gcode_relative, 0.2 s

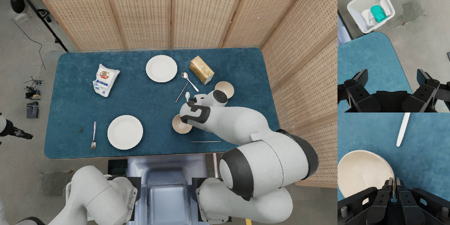R 377 -141 58, -6 24 -97, 23 -94 -24, 4. L 262 704 192, -1 0 -100, 32 95 0, 85. Camera 72 4 1107, 32 -1 -95, 1 -100 1

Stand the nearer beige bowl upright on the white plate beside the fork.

T1 G91 G1 X-0.4 Y0.0 Z2.5 A0.0 B0.0 C-0.2 S0.3
